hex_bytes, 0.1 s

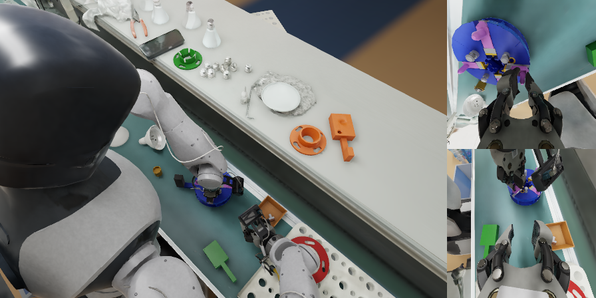R 81 903 257, -49 57 66, 80 0 60, 38. L -49 977 376, -4 100 4, -7 3 -100, 10. Camera 1065, 0 85 52, 100 0 0

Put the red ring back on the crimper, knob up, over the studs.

800800800800800800AE97FF7FF81A800800800FFF
